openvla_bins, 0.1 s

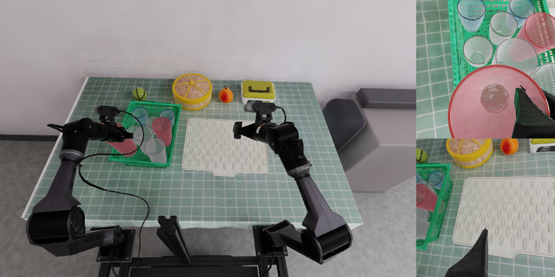R 143 -34 773, -22 -14 96, 97 1 23, 96. L -320 -15 844, 20 4 98, 97 11 -20, 12. Camera 926, 3 -56 -83

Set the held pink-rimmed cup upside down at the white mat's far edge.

126 126 128 124 124 134 242 130 126 121 128 132 121 0
